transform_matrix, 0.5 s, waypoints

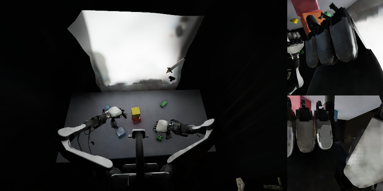R 283 -171 37, -46 30 -84, -56 -83 1, 75, tips 36 125 71, 41 23 78, 26 76 4, 40 74 -8, 53 73 -26. L 383 140 91, -49 -66 -57, 80 -60 1, 87, tips 31 -131 73, 32 -19 78, 20 -73 12, 33 -72 -2, 47 -71 -15. Camera -119 -6 1283, 53 -3 -85, -6 -100 0
right matrix: 0.689 -0.560 -0.459 0.283 -0.474 -0.828 0.299 -0.171 -0.548 0.011 -0.836 0.037; gripper: 0.075; thumb: 0.036 0.125 0.071; index: 0.041 0.023 0.078; middle: 0.026 0.076 0.004; ring: 0.040 0.074 -0.008; little: 0.053 0.073 -0.026
left matrix: 0.349 0.800 -0.488 0.383 0.448 -0.599 -0.663 0.140 -0.823 0.013 -0.568 0.091; gripper: 0.087; thumb: 0.031 -0.131 0.073; index: 0.032 -0.019 0.078; middle: 0.020 -0.073 0.012; ring: 0.033 -0.072 -0.002; little: 0.047 -0.071 -0.015

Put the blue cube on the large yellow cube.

right matrix: 0.688 -0.560 -0.462 0.282 -0.471 -0.829 0.303 -0.169 -0.553 0.010 -0.833 0.036; gripper: 0.072; index: 0.040 0.023 0.078
left matrix: 0.721 0.506 -0.473 0.321 0.422 -0.863 -0.279 0.152 -0.549 0.002 -0.836 0.085; gripper: 0.094
